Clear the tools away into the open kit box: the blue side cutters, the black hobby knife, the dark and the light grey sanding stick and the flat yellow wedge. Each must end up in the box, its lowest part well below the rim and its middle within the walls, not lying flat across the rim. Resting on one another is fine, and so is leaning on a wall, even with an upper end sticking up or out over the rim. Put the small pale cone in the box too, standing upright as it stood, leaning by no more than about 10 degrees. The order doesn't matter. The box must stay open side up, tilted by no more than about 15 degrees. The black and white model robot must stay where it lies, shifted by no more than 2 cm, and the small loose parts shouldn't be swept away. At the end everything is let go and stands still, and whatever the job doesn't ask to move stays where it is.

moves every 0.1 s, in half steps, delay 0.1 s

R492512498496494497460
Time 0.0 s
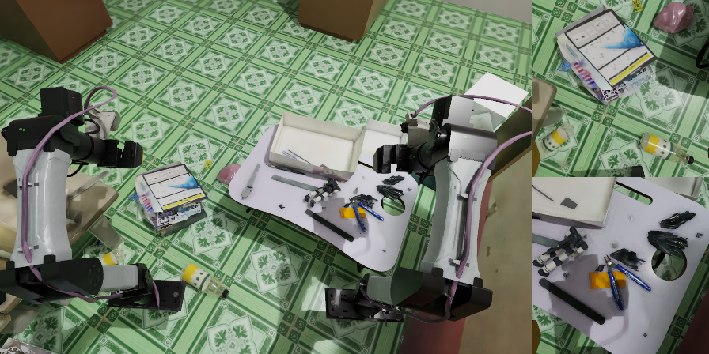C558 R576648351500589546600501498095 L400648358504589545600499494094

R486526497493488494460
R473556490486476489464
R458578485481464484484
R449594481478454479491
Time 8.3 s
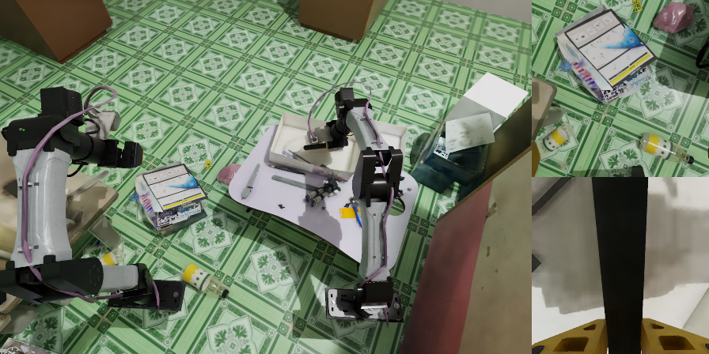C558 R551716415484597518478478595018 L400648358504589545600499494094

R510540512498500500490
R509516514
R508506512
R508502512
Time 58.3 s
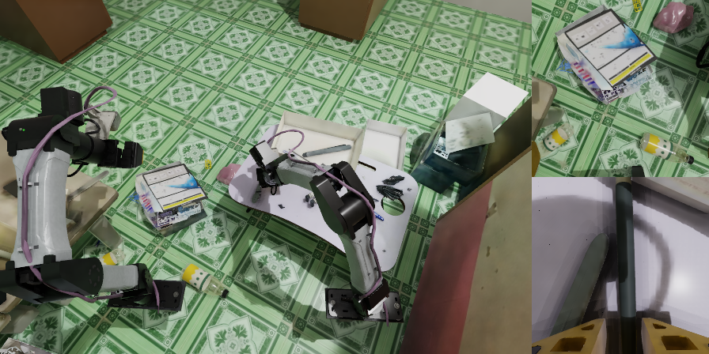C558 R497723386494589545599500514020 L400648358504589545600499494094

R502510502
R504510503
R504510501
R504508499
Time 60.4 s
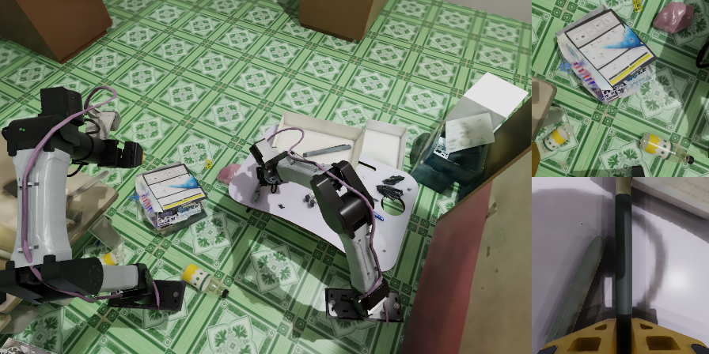C558 R496719386495591541599498515007 L400648358504589545600499494094

R450308504507492504494
R495330513506470499494
R543364521504448493494
R587414524503428486494
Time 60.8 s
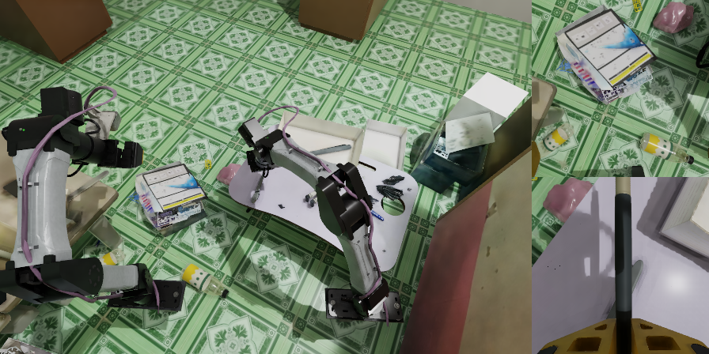C558 R491701388491591539596498526007 L400648358504589545600499494094

R608424539508418489494
R602418548517408495494
R589416545523400499494
R581422543527396499494
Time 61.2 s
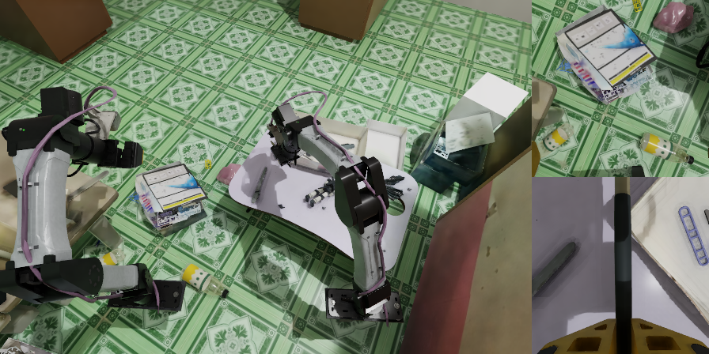C558 R514701395484594530581495558007 L400648358504589545600499494094

R577424542529394500494
R579424545533394501494
R577428551536394503494
R578444549536394503494
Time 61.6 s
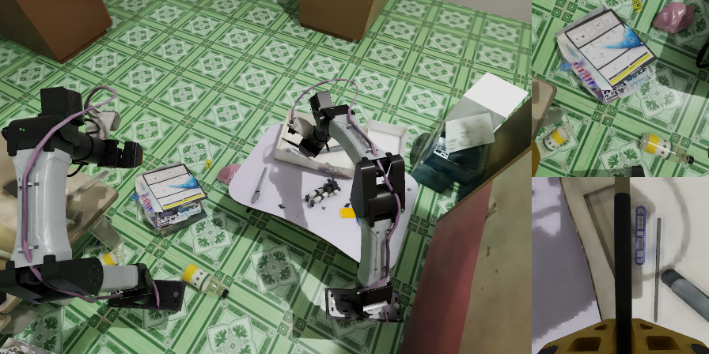C558 R531696402471592527549490587007 L400648358504589545600499494094

R579458541534394503494
R575478534534398503494
R570494529532402505494
R538538514519422506494
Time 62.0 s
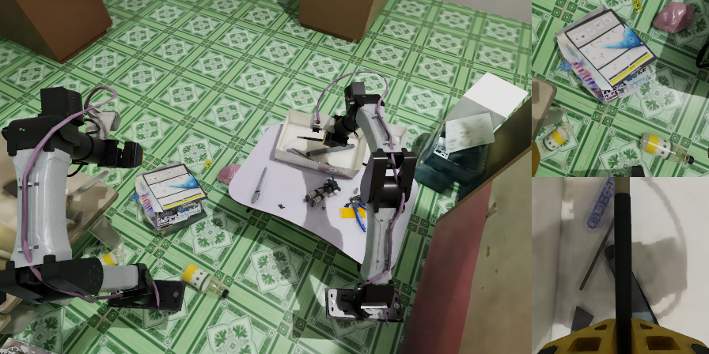C558 R549699411460589522508480598007 L400648358504589545600499494094

R510576502509442506494
R490582488499462506494
R477568493499474506494
R480534506505484505494
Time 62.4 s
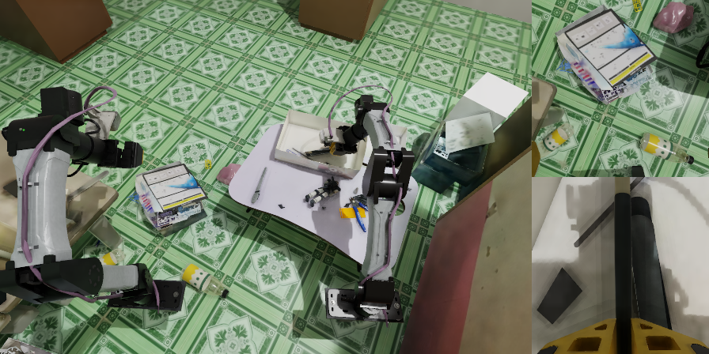C558 R554719410455589507487485598007 L400648358504589545600499494094

R482512510509490504494
R483488513511492504494
R485480511510494502494
R487478512508496500494
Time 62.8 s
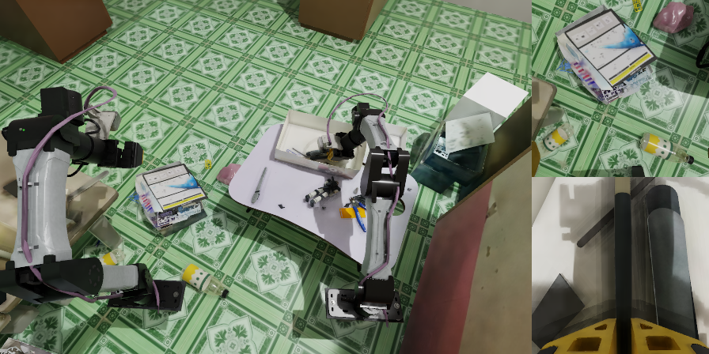C558 R553722410453588507485484598007 L400648358504589545600499494094

R487478512508496500494
R487478512508496500494
R487478512508496500494
R488478510508496500494
R490480510508498500494
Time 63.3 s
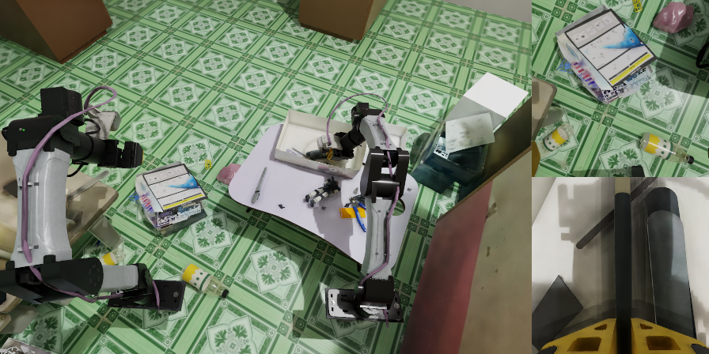C558 R551722411453588507483483597007 L400648358504589545600499494094

R496480507506500499494
R503482507
R505482503
R505482503
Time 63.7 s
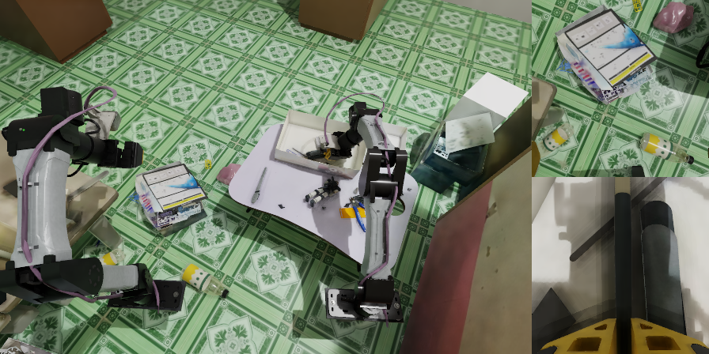C558 R551722411453588508483482597007 L400648358504589545600499494094

R505482503
R505484503
R504484503
R504484503
R502488500
R502494500
hold
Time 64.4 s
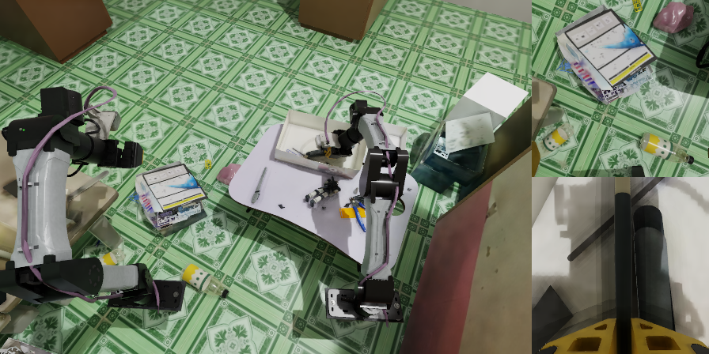C558 R551719412453588510483480596007 L400648358504589545600499494094

R500506498
R500506498
R500506498
R500506498
R498506498
R498506498
R500506498
R500504498
R500504498498500502517
R498504498498500502517
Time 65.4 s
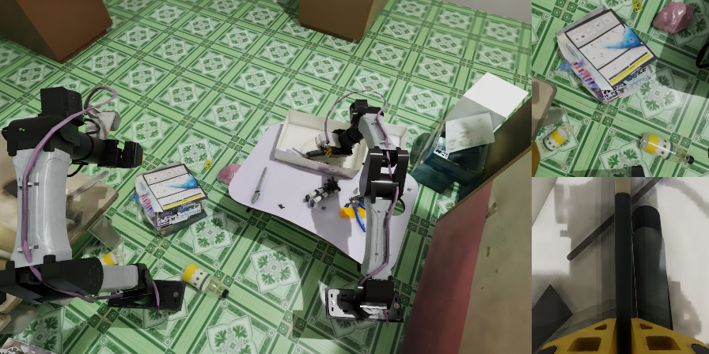C558 R551719412453588510483480596010 L400648358504589545600499494094

R498504498498498502513
R498504500
R498506500
R498512498
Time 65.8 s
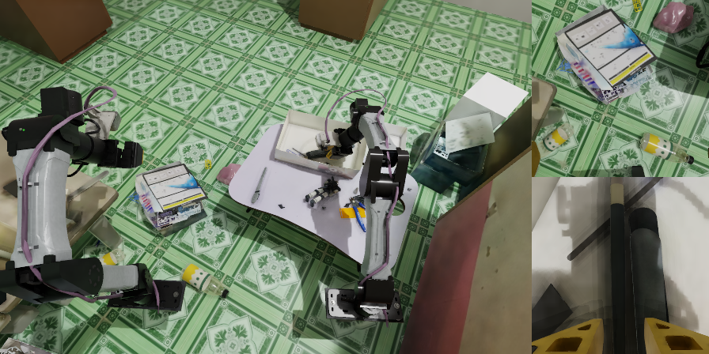C558 R551717412453588510483479596023 L400648358504589545600499494094

R498500500502500502500
R497484504506502501500
R492456511510506502500
R488422520516510503500
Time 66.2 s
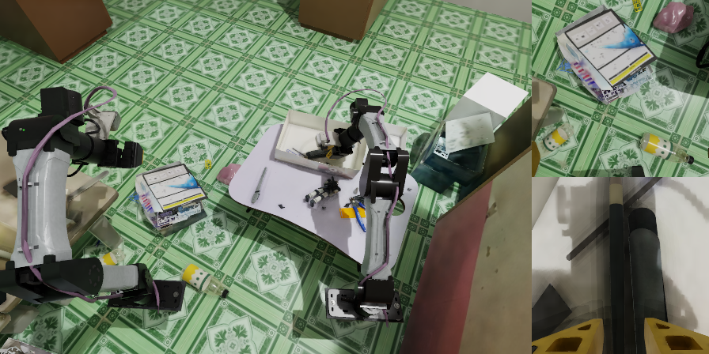C558 R551718412453588510484481597023 L400648358504589545600499494094

R477406530514528501500
R468402536510544500500
R456422536500558498500
R451454529490566498500
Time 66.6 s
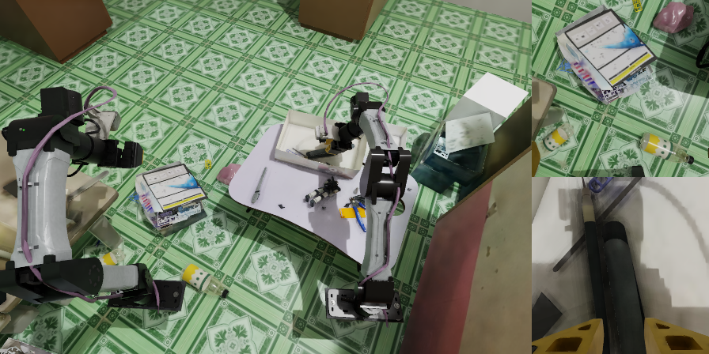C558 R547709415455587518499479598023 L400648358504589545600499494094

R454478525484572499500
R462484525482578498500
R466484528484580499500
R465482530486582499500
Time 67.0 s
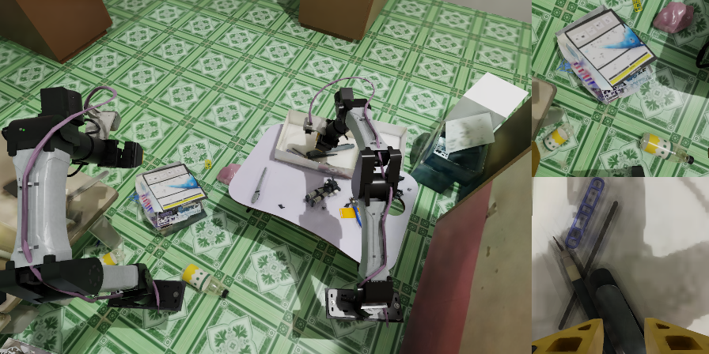C558 R539709415463591520530492595023 L400648358504589545600499494094

R464484534490582500500
R463494533491584502500
R463508529493584505500
R463516531495584505500
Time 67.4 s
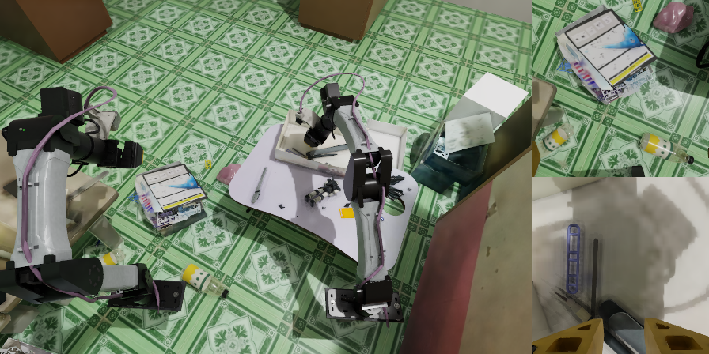C558 R530706418472592526566498575023 L400648358504589545600499494094

R454524525497578505500
R445532519497570504500
R443534509498550502500
R447534501496532499500
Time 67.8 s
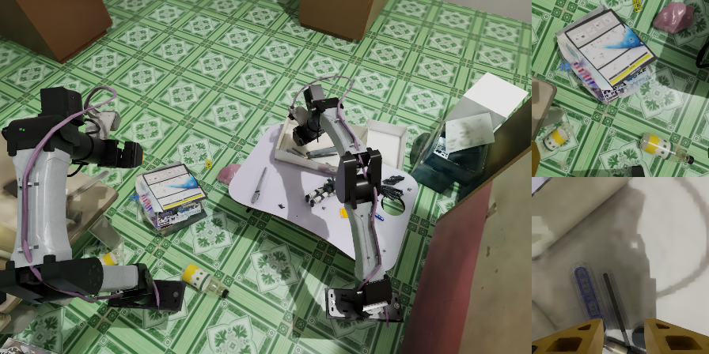C558 R521709417479593529584502554023 L400648358504589545600499494094

R461524500500520498500
R475514503503514496500
R478504506505510497500
R479502504507506497500
